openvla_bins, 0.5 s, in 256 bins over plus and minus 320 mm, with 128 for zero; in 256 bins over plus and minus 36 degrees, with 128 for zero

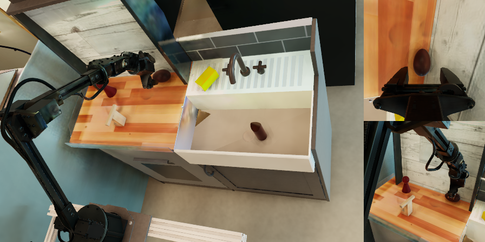R -83 -139 897, 43 -2 90, -14 -99 4, 55. Camera 792, -43 -41 -80

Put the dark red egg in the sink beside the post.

132 131 139 130 128 125 254
